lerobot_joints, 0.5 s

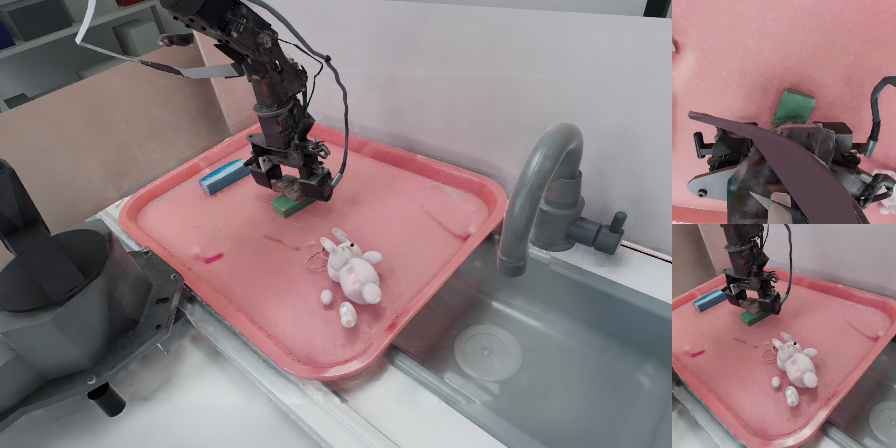R joints 0 6 42 -1 41 -10, 245 1 33, 0 0 -100, 19 -98 0, 43. Camera 4 -359 316, 49 60 -64, 68 -72 -16
{"j1.pos": 0.0, "j2.pos": 6.3, "j3.pos": 41.6, "j4.pos": -1.1, "j5.pos": 41.0, "j6.pos": -10.3, "grip.pos": 97}

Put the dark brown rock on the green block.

{"j1.pos": 0.1, "j2.pos": -6.0, "j3.pos": 36.5, "j4.pos": -0.8, "j5.pos": 58.2, "j6.pos": -10.4, "grip.pos": 100}
